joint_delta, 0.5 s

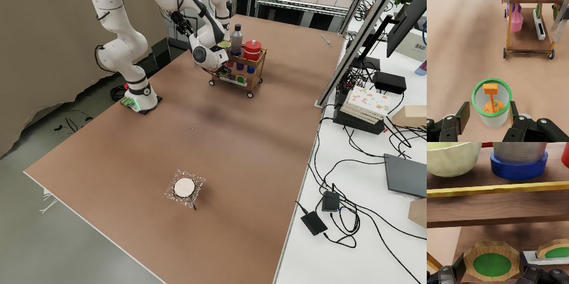R joints -5 7 40 -145 93 145 -137, 360 -143 137, -1 76 -65, 100 0 -3, 70. L joints -10 -78 -87 -126 -36 109 -76, -8 45 209, 70 5 -71, 6 -100 0, 56. Camera 825 -1088 780, -30 52 -80, 87 49 -1

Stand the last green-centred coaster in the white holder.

R533563510547530558458459 L500496501500502500499501
